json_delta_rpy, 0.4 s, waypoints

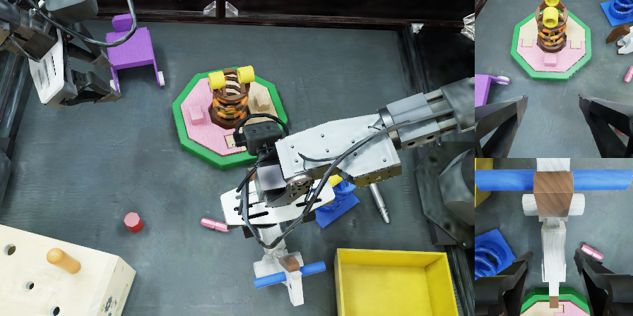R -83 -90 96, 0 1 -100, -25 97 1, 49. L 101 158 207, 20 -62 -76, -95 -31 1, 50. Camera -261 -11 699, 44 -4 -90, 1 -100 5

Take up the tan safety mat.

{"right": {"position": {"x": -0.1, "y": 2.1, "z": 30.5}, "rotation": {"roll": 0.5, "pitch": -0.3, "yaw": 0.3}, "grip": 0.84}, "left": {"position": {"x": 0.0, "y": 0.0, "z": -0.1}, "grip": 0.85}}
